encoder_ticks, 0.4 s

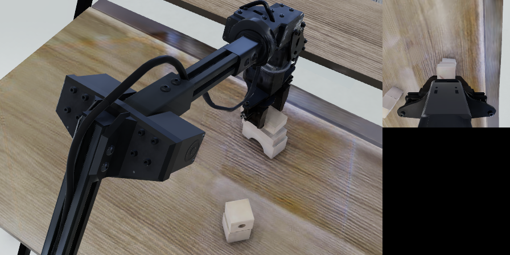R joints -3 35 -20 2 75 -84, 424 -20 71, -1 0 -100, 98 -18 -1, 29. Camera 20 -168 593, 50 33 -80, 56 -83 0
2013,2444,1825,2069,2900,1095,29

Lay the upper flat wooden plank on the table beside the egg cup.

2096,2202,2109,2068,2849,1233,0
